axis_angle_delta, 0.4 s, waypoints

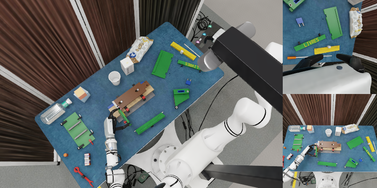R 377 -464 278, 44 28 -86, 86 16 49, 29, tips -10 74 129, -9 126 135, -15 88 81, -33 87 76, -52 92 73. L 393 133 121, -3 -98 -18, 100 -3 2, 94, tips -8 45 138, -9 154 146, 6 89 89, 23 90 84, 42 97 82. Camera 139 207 1201, 26 -21 -94, -64 -77 0

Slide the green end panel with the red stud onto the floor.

right position: 0.0 0.0 0.0; rotation: 0.34 -0.11 0.93 0.1; gripper: 3.2; thumb: 0.0 0.1 0.0; index: 0.0 -0.1 0.0
left position: 0.5 0.0 0.0; rotation: -0.26 -0.69 -0.67 0.1; gripper: 4.8; thumb: 0.0 -0.1 0.0; index: 0.0 0.0 0.0; middle: 0.0 0.0 0.0
